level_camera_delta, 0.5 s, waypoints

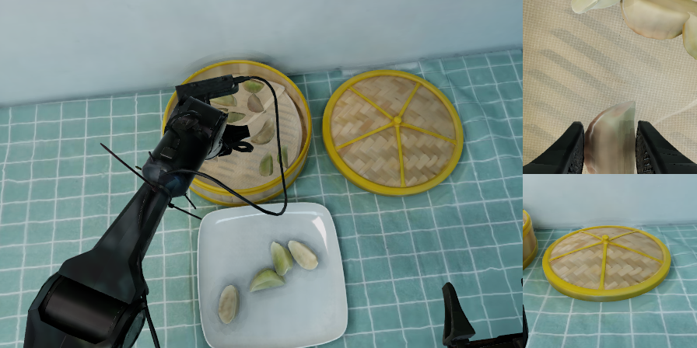R 295 604 76, -12 22 97, 99 1 12, 99. L -95 724 334, -8 95 29, 97 1 24, 27. Camera 773, 0 93 36, 100 0 0

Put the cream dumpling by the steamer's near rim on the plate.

R500500500 L502492504503500499496
